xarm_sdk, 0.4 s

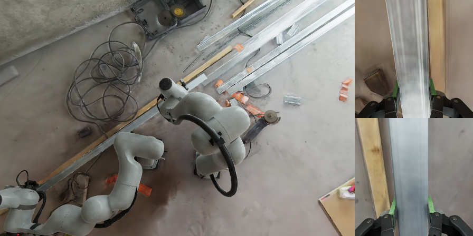R 346 94 75, 6 -8 -99, -71 -70 1, 49. L -364 813 101, -8 9 -99, 73 68 0, 49. Camera 21 14 1303, 16 2 -99, 15 -99 0
right.set_servo_cartesian([346.2, 93.6, 74.6, 179.5, -5.7, -45.3])
right.set_gripper_position(454)
left.set_servo_cartesian([-364.0, 813.3, 100.9, 179.8, -6.8, 133.0])
left.set_gripper_position(455)

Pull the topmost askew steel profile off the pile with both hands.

right.set_servo_cartesian([299.4, 142.0, 80.2, 179.7, -7.8, -45.4])
right.set_gripper_position(276)
left.set_servo_cartesian([-416.8, 860.7, 78.0, 180.0, -5.6, 135.0])
left.set_gripper_position(273)
